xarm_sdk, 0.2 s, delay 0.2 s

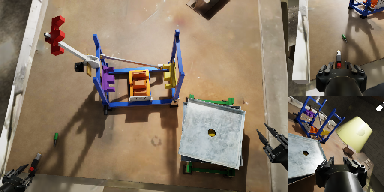R 388 -331 222, 82 49 -30, 55 -53 64, 31. L 200 511 25, 63 -18 -75, -28 -96 0, 40. Camera 156 56 1149, 32 3 -95, 8 -100 0
right.set_servo_cartesian([388.2, -330.8, 222.5, 115.2, -44.5, 102.5])
right.set_gripper_position(259)
left.set_servo_cartesian([200.0, 511.3, 25.3, -179.7, -41.1, -16.6])
left.set_gripper_position(333)

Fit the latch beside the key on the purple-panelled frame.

right.set_servo_cartesian([388.2, -330.8, 222.4, 115.0, -44.6, 102.7])
right.set_gripper_position(258)
left.set_servo_cartesian([206.6, 509.4, 17.0, -179.7, -41.0, -16.5])
